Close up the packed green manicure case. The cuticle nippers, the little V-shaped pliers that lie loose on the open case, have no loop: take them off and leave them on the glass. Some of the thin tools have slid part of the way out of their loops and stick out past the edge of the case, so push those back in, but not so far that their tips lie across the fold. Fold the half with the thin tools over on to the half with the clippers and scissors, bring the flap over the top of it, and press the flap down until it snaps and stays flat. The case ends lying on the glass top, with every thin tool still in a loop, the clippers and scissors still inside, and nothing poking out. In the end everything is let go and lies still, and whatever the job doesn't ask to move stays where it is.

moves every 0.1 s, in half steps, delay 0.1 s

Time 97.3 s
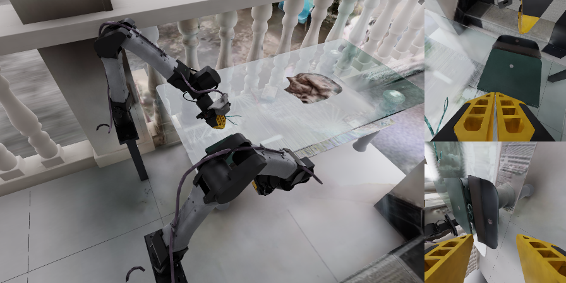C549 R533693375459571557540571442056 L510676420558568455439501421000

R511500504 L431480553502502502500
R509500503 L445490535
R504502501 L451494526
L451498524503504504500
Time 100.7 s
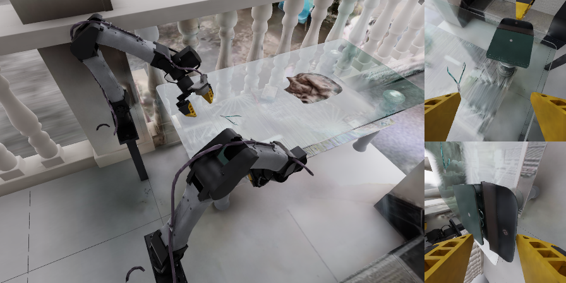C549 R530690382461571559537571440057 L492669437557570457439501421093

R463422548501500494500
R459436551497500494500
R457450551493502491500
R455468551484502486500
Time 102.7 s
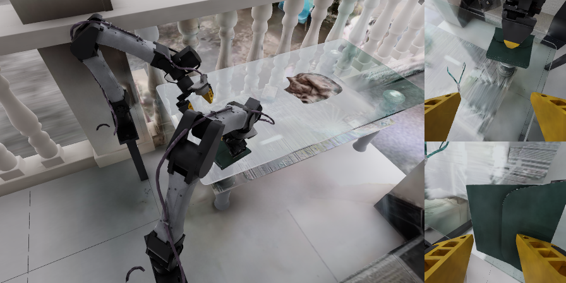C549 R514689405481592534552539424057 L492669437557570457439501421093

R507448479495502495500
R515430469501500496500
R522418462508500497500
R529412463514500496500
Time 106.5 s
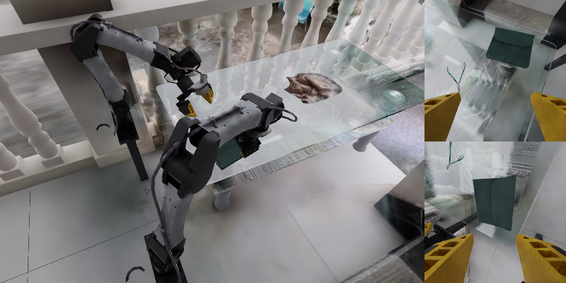C549 R521668390478590538550544425057 L492669437557570457439501421093

hold
hold
hold
hold
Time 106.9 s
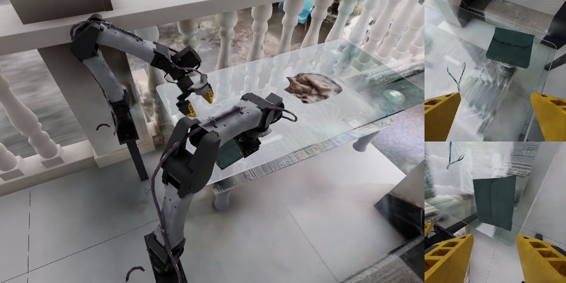C549 R521668390478590538550544425057 L492669437557570457439501421093

done
